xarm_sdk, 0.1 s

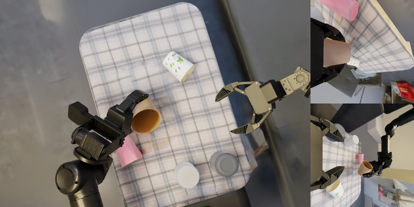R 355 -146 164, -15 87 -48, 99 13 -8, 87. L 456 49 106, 27 -64 -72, 66 -42 62, 76. Camera 363 41 1169, 8 -2 -100, -30 -95 0
right.set_servo_cartesian([355.0, -145.7, 164.1, -170.3, -60.9, 88.8])
right.set_gripper_position(779)
left.set_servo_cartesian([456.4, 49.1, 106.5, 139.1, 17.5, 42.5])
left.set_gripper_position(687)

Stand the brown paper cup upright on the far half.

right.set_servo_cartesian([383.6, -136.5, 159.4, -169.5, -57.8, 79.2])
right.set_gripper_position(784)
left.set_servo_cartesian([473.3, 56.2, 99.8, 140.9, 24.2, 50.5])
left.set_gripper_position(673)
